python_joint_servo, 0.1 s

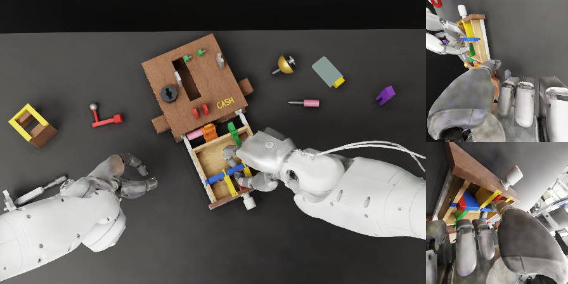R joints 88 -35 -40 83 -81 -24 -1, 426 -67 45, -5 39 -92, -97 -26 -5, 8, tips -45 -83 191, -41 -97 189, -23 -75 100, -5 -78 94, 15 -85 83. L joints 99 -35 -48 94 -17 -30 -21, 429 107 52, -5 -61 -79, 64 59 -50, 20, tips -40 83 194, -39 110 193, -17 77 102, 2 78 96, 21 80 84. Camera 260 -6 1026, 23 -3 -97, -11 -99 0
right.servo_j([1.536, -0.602, -0.697, 1.443, -1.415, -0.420, -0.020])
right.gripper.move(0.008)
right.move_thumb(-0.045, -0.083, 0.191)
right.move_index(-0.041, -0.097, 0.189)
right.move_middle(-0.023, -0.075, 0.100)
right.move_ring(-0.005, -0.078, 0.094)
right.move_little(0.015, -0.085, 0.083)
left.servo_j([1.727, -0.605, -0.844, 1.633, -0.289, -0.516, -0.373])
left.gripper.move(0.020)
left.move_thumb(-0.040, 0.083, 0.194)
left.move_index(-0.039, 0.110, 0.193)
left.move_middle(-0.017, 0.077, 0.102)
left.move_ring(0.002, 0.078, 0.096)
left.move_little(0.021, 0.080, 0.084)

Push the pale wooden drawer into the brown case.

right.servo_j([1.533, -0.592, -0.693, 1.426, -1.409, -0.413, -0.011])
right.gripper.move(0.000)
right.move_index(-0.041, -0.098, 0.190)
left.gripper.move(0.022)
